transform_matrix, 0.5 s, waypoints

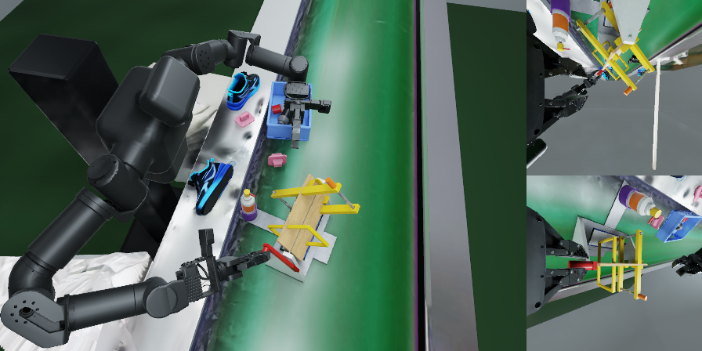R 371 -224 230, 65 60 -47, 66 -14 74, 21. L 387 160 315, 15 -99 0, 0 0 100, 41. Camera 441 -513 1197, -13 50 -86, 97 24 -1
right matrix: -0.378 0.663 0.646 0.371 0.787 -0.137 0.602 -0.224 0.488 0.736 -0.470 0.230; gripper: 0.021
left matrix: 0.989 -0.001 0.150 0.387 0.150 0.001 -0.989 0.160 0.001 1.000 0.001 0.315; gripper: 0.041

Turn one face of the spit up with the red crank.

right matrix: -0.363 0.679 0.638 0.370 0.788 -0.143 0.600 -0.222 0.498 0.721 -0.483 0.227; gripper: 0.000
left matrix: 0.989 -0.002 0.148 0.387 0.148 0.001 -0.989 0.160 0.002 1.000 0.001 0.315; gripper: 0.040
